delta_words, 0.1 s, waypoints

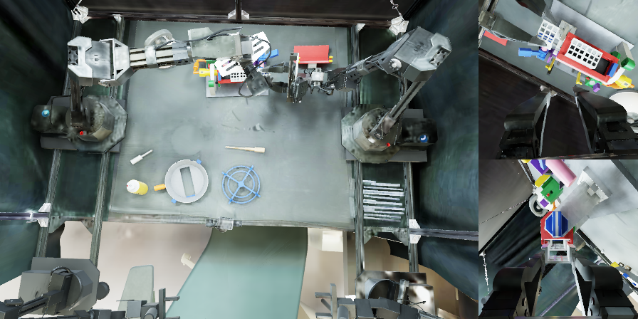R 83 900 441, -98 16 13, 2 71 -71, 31. L 20 814 460, 12 92 37, -85 29 -43, 29. Camera 1016, 0 98 18, 100 0 0

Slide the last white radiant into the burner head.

R left 7 up 1 away 1 tipaway 1 close 31 L away 1 tipright 1 close 1
